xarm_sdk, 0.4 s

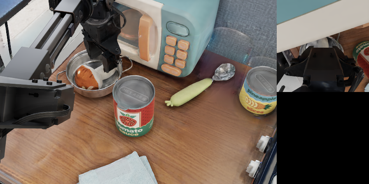R 431 165 50, 3 -1 -100, -30 -95 0, 39. Camera 94 -116 520, 52 32 -79, 52 -85 0
arm.set_servo_cartesian([431.4, 164.8, 50.0, 179.9, -1.8, -17.5])
arm.set_gripper_position(591)

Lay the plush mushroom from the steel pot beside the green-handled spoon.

arm.set_servo_cartesian([430.3, 162.8, 31.5, 179.3, -1.0, -17.6])
arm.set_gripper_position(577)
